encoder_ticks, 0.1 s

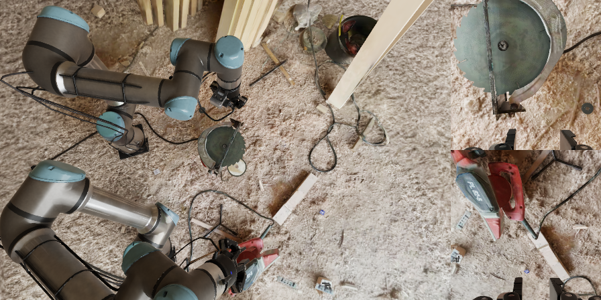R joints 44 -127 110 -96 -70 -41, 377 -344 438, 49 -2 -87, 3 100 -1, 30. L joints 63 -90 88 -88 -90 -69, 496 164 352, 0 -1 -100, -66 75 0, 46. Camera 370 -195 1172, 7 22 -97, 95 -30 0
2549,607,3297,959,1247,1587,30,2759,1021,3046,1050,1021,1266,46

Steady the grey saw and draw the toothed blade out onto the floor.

2549,607,3297,959,1247,1587,30,2677,1078,3149,894,1020,1123,46
